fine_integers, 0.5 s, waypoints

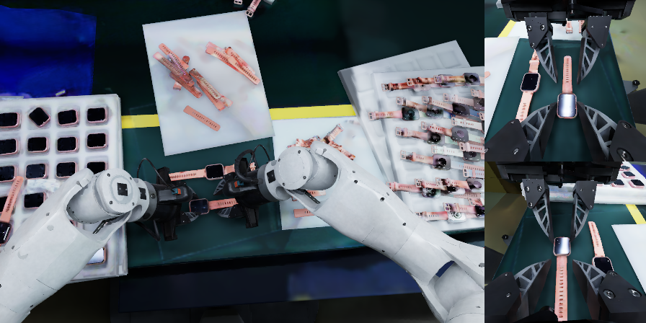R 298 -9 32, -7 63 -77, 99 12 0, 36. L 292 54 34, 6 -57 -82, -99 -11 1, 31. Camera 143 4 851, 29 -7 -95, -5 -100 6
29800,-874,3242,-16987,-19108,-6139,3621,29172,5360,3392,19849,-17729,6212,3123

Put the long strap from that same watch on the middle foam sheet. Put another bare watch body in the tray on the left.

29800,-654,3348,-16931,-19142,-6180,3646,29185,5377,3385,19861,-17736,6212,3461
